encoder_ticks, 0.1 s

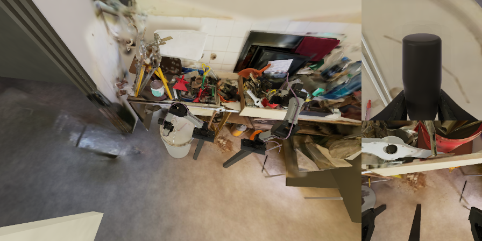R joints -13 75 91 -79 -6 -12, 277 -275 306, 46 0 -89, 0 -100 0, 90. L joints 89 140 69 -17 2 -85, 12 594 -145, 3 3 -100, 11 99 3, 28. Camera -561 309 1149, 49 13 -86, 26 -97 0
1900,2904,3082,1150,1979,1916,90,3059,3645,2833,1856,2066,1081,28

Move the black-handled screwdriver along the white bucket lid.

1900,2904,3082,1150,1979,1916,90,3046,3685,2837,1893,2052,1044,0
